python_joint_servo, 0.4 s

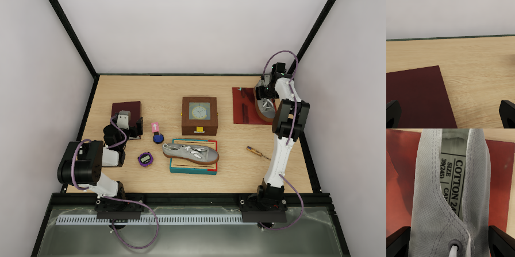R joints -11 136 116 -48 -4 -14, 548 -394 67, 39 0 -92, 8 -100 4, 69. L joints 3 89 13 61 12 0, 367 282 119, 95 -18 -24, -17 -98 4, 92. Camera -179 -1 961, 50 -1 -86, 0 -100 1
right.servo_j([-0.184, 2.376, 2.023, -0.829, -0.065, -0.252])
right.gripper.move(0.069)
left.servo_j([0.044, 1.552, 0.233, 1.072, 0.207, 0.002])
left.gripper.move(0.092)

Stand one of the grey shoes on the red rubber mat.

right.servo_j([-0.206, 2.395, 2.038, -0.732, -0.047, -0.216])
right.gripper.move(0.029)
